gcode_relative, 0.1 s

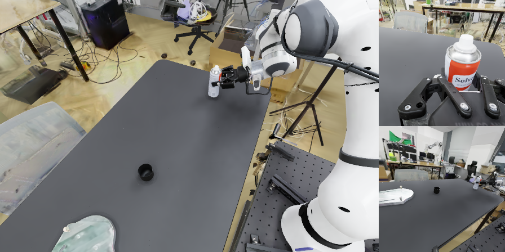R 522 -430 101, 85 40 -34, 41 -91 -2, 53. Camera 247 281 722, 30 -53 -79, -87 -50 0

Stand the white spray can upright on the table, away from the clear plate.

G91 G1 X0.0 Y0.1 Z-2.8 A0.0 B0.0 C0.0 S13.2
